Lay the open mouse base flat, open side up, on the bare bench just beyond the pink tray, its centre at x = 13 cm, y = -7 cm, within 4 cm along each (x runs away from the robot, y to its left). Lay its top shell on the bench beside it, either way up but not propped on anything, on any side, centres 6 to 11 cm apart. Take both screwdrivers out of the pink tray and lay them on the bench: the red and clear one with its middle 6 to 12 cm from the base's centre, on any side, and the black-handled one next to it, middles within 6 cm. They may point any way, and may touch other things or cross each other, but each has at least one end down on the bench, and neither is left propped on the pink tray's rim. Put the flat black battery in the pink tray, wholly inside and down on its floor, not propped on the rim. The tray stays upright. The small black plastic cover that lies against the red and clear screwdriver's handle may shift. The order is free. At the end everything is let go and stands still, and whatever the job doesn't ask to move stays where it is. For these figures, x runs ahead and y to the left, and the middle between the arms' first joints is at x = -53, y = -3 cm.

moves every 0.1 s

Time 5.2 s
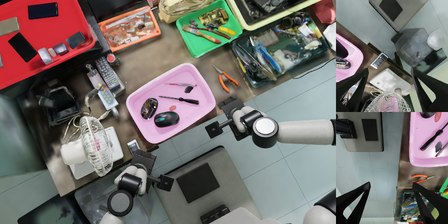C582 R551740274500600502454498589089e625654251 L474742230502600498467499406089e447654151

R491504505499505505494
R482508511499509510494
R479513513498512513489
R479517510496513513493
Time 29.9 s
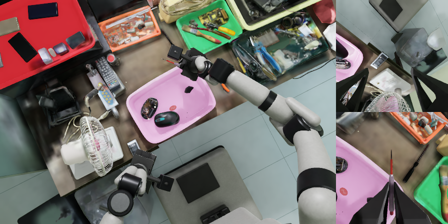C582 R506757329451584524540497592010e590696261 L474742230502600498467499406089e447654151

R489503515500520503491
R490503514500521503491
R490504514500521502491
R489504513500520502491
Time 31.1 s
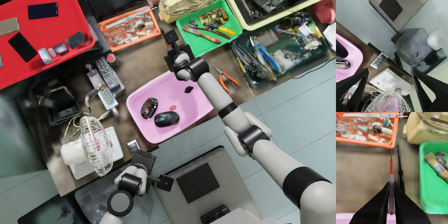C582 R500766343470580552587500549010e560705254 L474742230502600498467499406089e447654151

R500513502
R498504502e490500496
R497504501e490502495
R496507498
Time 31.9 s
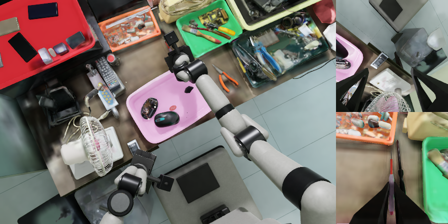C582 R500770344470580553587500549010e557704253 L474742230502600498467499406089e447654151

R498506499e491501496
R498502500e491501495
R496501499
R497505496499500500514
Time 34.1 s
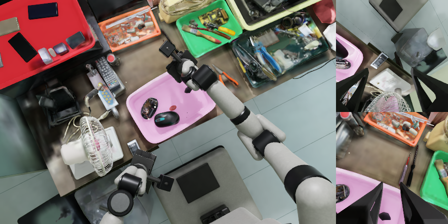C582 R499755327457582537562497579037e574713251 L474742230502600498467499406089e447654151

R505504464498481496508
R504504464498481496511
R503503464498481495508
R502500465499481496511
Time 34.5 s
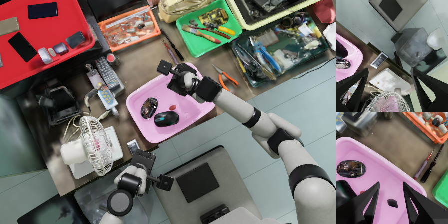C582 R499757312453586522538497592051e586710253 L474742230502600498467499406089e447654151

R501498466499481497508
R502499466499481496511
R501499466499480496508
R499497466499480497511
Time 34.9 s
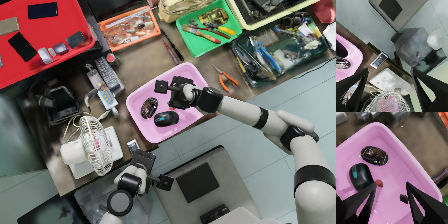C582 R498756297453588507511497599064e593704256 L474742230502600498467499406089e447654151

R501497469499482497508
R502499482500489498505
R502499486501490498508
R502500483500489498507
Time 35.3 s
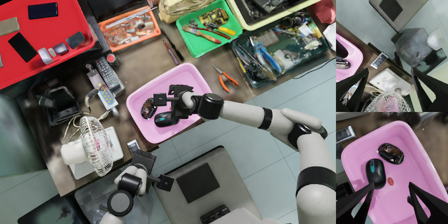C582 R498756288455589498493499600074e596699259 L474742230502600498467499406089e447654151

R500499480499489498500
R501498487500492499500
R501498490501494499506
R502500492501494499506
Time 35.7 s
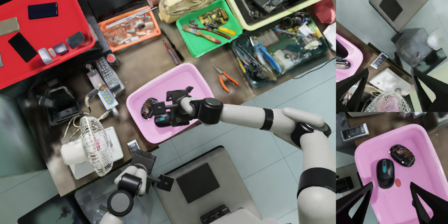C582 R497756282457590493482499598080e596696260 L474742230502600498467499406089e447654151

R501500492500495499500
R502500494500496499500
R502500494500497499500
R501500494500496499500
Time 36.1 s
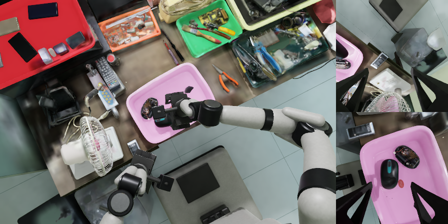C582 R497756279458590490477500597081e597694260 L474742230502600498467499406089e447654151

R501500494500496499500
R501500495501497500500
R502501497
R502501499
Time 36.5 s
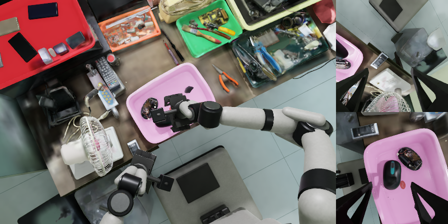C582 R497755278459590489474500597081e597693260 L474742230502600498467499406089e447654151

R502502500
R502502500
R502502499
hold
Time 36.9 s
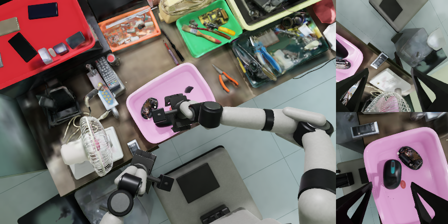C582 R498756278459591489474500597081e597694260 L474742230502600498467499406089e447654151

hold
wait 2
R495509500499499502494
R490519499498498504494
R491529498498499504489
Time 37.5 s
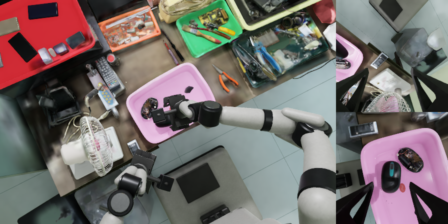C582 R496760278456589488472499596074e596695259 L474742230502600498467499406089e447654151

R490530495497499504493
R493526497498500502495
R496523498
R497513500
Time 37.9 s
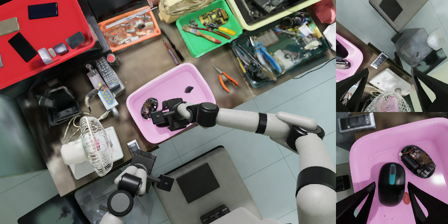C582 R494770277454588486471500596068e595700257 L474742230502600498467499406089e447654151

R497506499
R498502500500500501470
R498501500500500501470
R500502500500501500483
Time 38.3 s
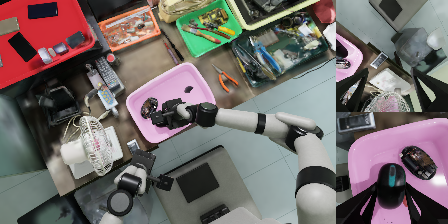C582 R493770277454587486471500596055e594701257 L474742230502600498467499406089e447654151

R500502500500501500484
R500502500500501500484
R500493500
R500485499
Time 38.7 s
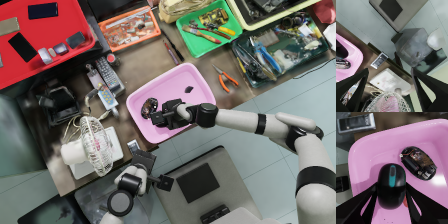C582 R493769277453587486471500596055e595701257 L474742230502600498467499406089e447654151

R499474499
R501468502
R501470504
R501476502
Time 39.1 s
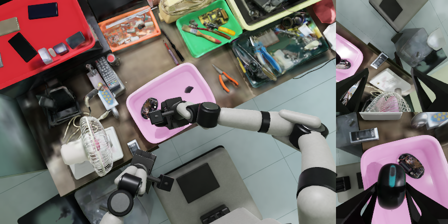C582 R493759277453587487471498596055e596697259 L474742230502600498467499406089e447654151

R502488500
R501495500
R501498500
R501498500
R501498500
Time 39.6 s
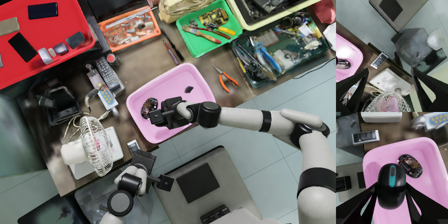C582 R493757277453587487471499596055e596696259 L474742230502600498467499406089e447654151

R501498500
R501498501
hold
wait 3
R493499509500505501490
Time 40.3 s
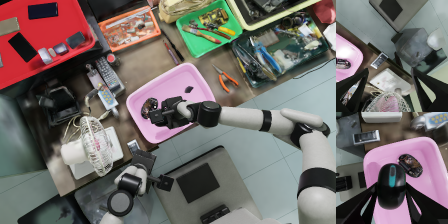C582 R493757278453587487472500596055e595697259 L474742230502600498467499406089e447654151

R486499519500511502490
R479499526501515504490
R476501522500516504490
R477502523500516504490
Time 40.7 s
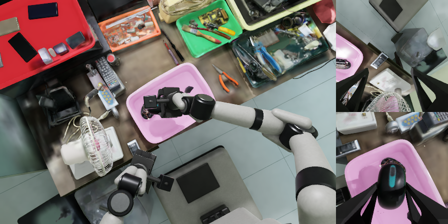C582 R487755289448586498493497600055e589701258 L474742230502600498467499406089e447654151

R476500524500516505490
R476501524500516505490
R476502524500516504490
R476501523500516504490
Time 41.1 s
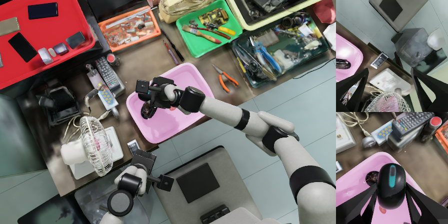C582 R478755300444582510516498599055e578706255 L474742230502600498467499406089e447654151

R476499525501516504490
R476500525501516504490
R476500525501516503490
R476500525501516504490
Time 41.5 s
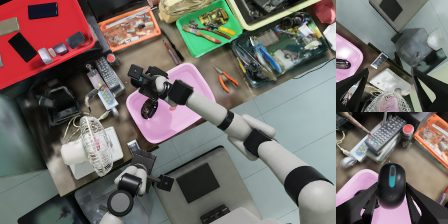C582 R471755312445580524539499592054e564708252 L474742230502600498467499406089e447654151

R474498525501516505490
R477505521501515504490
R480513516501512503490
R485507508502506502490
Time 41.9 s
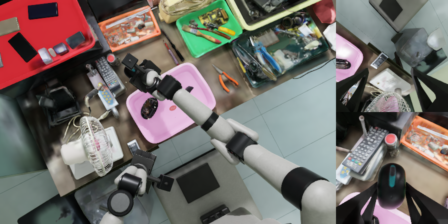C582 R465759320447577534556502583054e551704249 L474742230502600498467499406089e447654151

R491508503
R494510502
R498515501
R498513500
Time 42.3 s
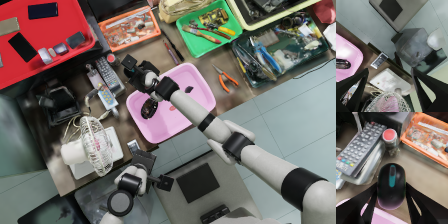C582 R464764321447577536557501582054e548703249 L474742230502600498467499406089e447654151

R496505501
R495502500
R495502500
R497505499
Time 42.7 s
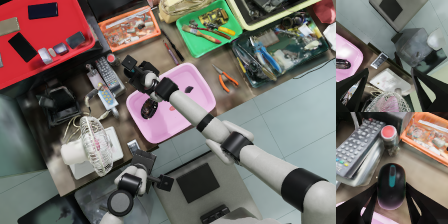C582 R463766322447577536557500582054e547702249 L474742230502600498467499406089e447654151

R498505499
R497504499
R496503499
R496502499
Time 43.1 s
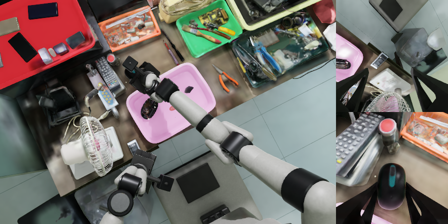C582 R464768322447577536557500582054e546701249 L474742230502600498467499406089e447654151

R496500499
R496500499500499500514
R497500499500499500510
R497499499501499500508
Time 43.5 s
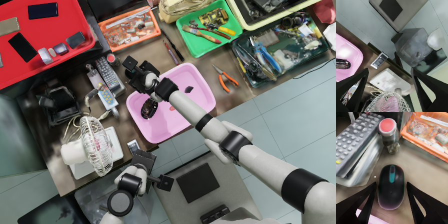C582 R464769322447577535557501582064e546700249 L474742230502600498467499406089e447654151

R497499499
R497500499
R498499499
R498500498
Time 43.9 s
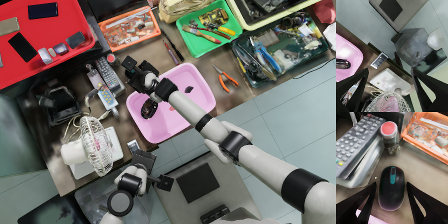C582 R463768322447576536556500583064e546700249 L474742230502600498467499406089e447654151

hold
R501502500
hold
hold
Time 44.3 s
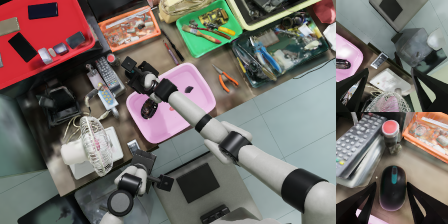C582 R463768321447577536556500583064e546700249 L474742230502600498467499406089e447654151

hold
hold
R503488498
R506477496
R509476496500496500500
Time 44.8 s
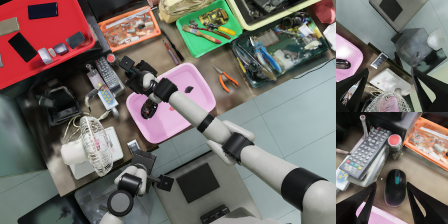C582 R461760320445575536554500584064e549703249 L474742230502600498467499406089e447654151

R514486497500493498500
R514493495499487497500
R510491494499482497500
R510489495500481497505
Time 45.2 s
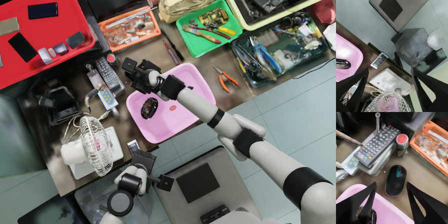C582 R465757317442578524537499593064e558703253 L474742230502600498467499406089e447654151

R509488495501481498505
R509494491500481498505
R510497490500481498500
R511498488501481498500
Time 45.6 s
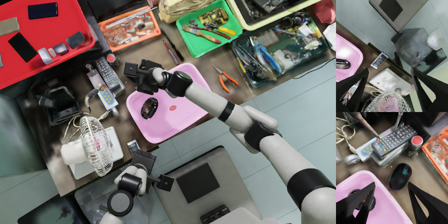C582 R468755313439579508510498599069e565699258 L474742230502600498467499406089e447654151

R511500487501480498500
R511502487500480498500
R512502488501481498500
R513503488501482497506
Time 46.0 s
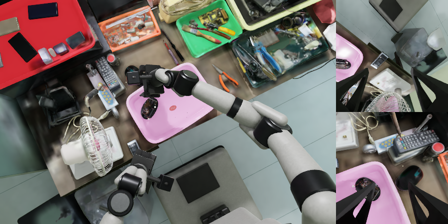C582 R470755306440580491482498598070e570695261 L474742230502600498467499406089e447654151

R514505487501481497506
R511503486501480497506
R513505487501481497500
R513505487501481497500
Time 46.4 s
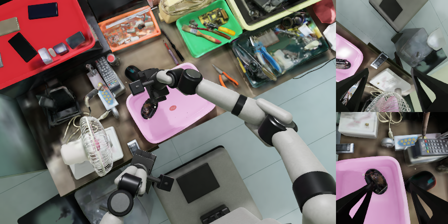C582 R473756299447581476456498590077e573693262 L474742230502600498467499406089e447654151

R513505487500481497500
R510503494500489498500
R508502494501491498500
R508503491501489498500
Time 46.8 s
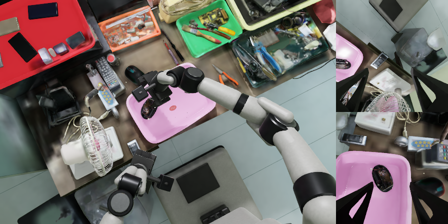C582 R476757295453582467440498580077e573692262 L474742230502600498467499406089e447654151

R509503491500488498500
R507503497500493498500
R505502497500494498506
R504501496500494499506
